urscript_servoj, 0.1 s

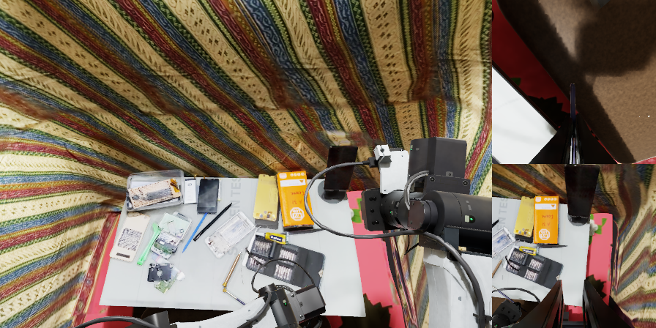R joints -12 77 97 -84 -6 -12, 273 -290 301, 45 1 -89, 2 -100 0, 21. L joints -73 114 75 -51 0 53, 102 -86 8, 0 2 -100, -81 59 1, 5. Camera 64 -49 847, 50 -1 -87, -6 -100 -3
servoj([-0.2049, 1.3433, 1.6987, -1.4678, -0.1028, -0.2061]) # right
rq_move(200) # right
servoj([-1.2795, 1.9968, 1.3027, -0.8956, -0.0063, 0.9225]) # left
rq_move(241) # left

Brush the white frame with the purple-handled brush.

servoj([-0.2049, 1.3433, 1.6987, -1.4690, -0.1031, -0.2061]) # right
rq_move(203) # right
servoj([-1.2733, 1.9570, 1.3431, -0.9672, -0.0063, 0.9289]) # left
rq_move(255) # left
